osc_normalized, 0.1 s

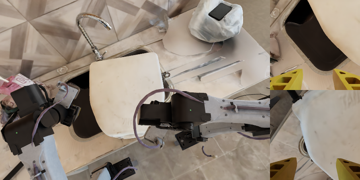R 118 -74 248, 30 11 -95, 71 64 29, 50. L 281 222 303, 48 -9 -87, -66 -69 -29, 36. Camera 5 -7 845, 38 -4 -92, -40 -91 -13

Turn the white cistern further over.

[-0.060, 0.009, -0.019, -0.029, -0.018, 0.106, -0.06, 0.005, 0.060, 0.012, -0.037, 0.015, 0.110, 0.23]
